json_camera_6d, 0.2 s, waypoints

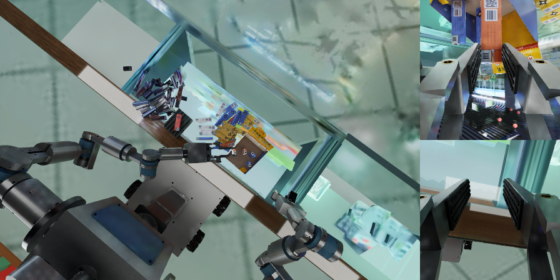R 298 233 956, 13 -3 99, 89 43 -11, 38. L 96 52 1002, 89 -1 45, -6 -99 10, 24. Camera 1125, 0 -13 -99
{"right": {"position": [0.298, 0.233, 0.956], "rotation": [0.426, -0.901, -0.080, 0.895, 0.433, -0.110], "gripper": 0.038}, "left": {"position": [0.096, 0.052, 1.002], "rotation": [-0.450, 0.119, 0.885, -0.059, -0.993, 0.103], "gripper": 0.024}}

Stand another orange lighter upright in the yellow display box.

{"right": {"position": [0.298, 0.234, 0.956], "rotation": [0.428, -0.900, -0.085, 0.894, 0.436, -0.107], "gripper": 0.039}, "left": {"position": [0.109, 0.053, 1.020], "rotation": [-0.454, 0.133, 0.881, -0.060, -0.991, 0.118], "gripper": 0.018}}
